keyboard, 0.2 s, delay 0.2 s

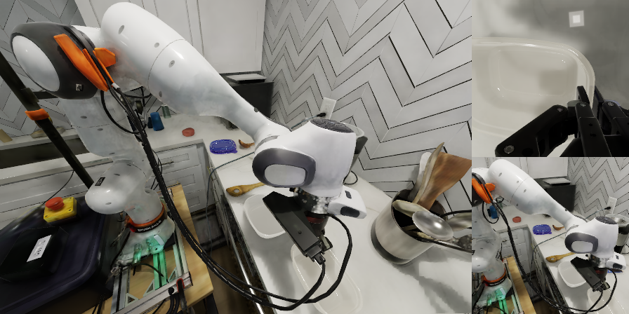R 179 443 202, 3 99 -12, -36 13 93, 8. Camera 508, -1 58 82, 100 2 0

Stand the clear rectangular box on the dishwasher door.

> x8
